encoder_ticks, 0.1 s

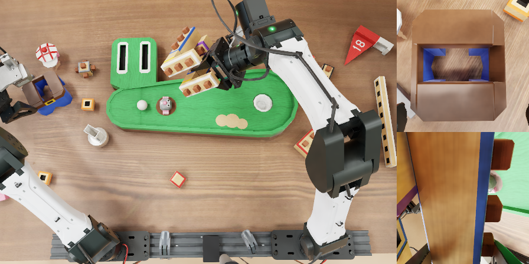R joints 20 118 102 -56 -46 57, 388 19 177, -3 75 -66, -51 -58 -64, 43. L joints 41 138 124 -83 28 104, 382 482 81, 22 -43 -88, -87 -49 3, 98. Camera 32 22 907, 28 1 -96, -1 -100 -1
2276,3389,3208,1416,1529,2699,43,2510,3620,3455,1102,2362,3227,98

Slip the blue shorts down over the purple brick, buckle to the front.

2276,3389,3208,1416,1529,2699,30,2507,3625,3442,1103,2381,3228,98
